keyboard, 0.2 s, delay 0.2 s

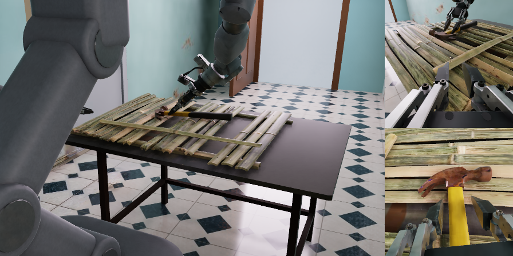R -73 439 1471, -69 71 18, 24 -1 97, 47. L -353 395 1318, 87 23 43, 45 -2 -90, 22. Camera 483, 0 32 95, 100 -1 0

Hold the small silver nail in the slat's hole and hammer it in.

R> d8 r34 s2
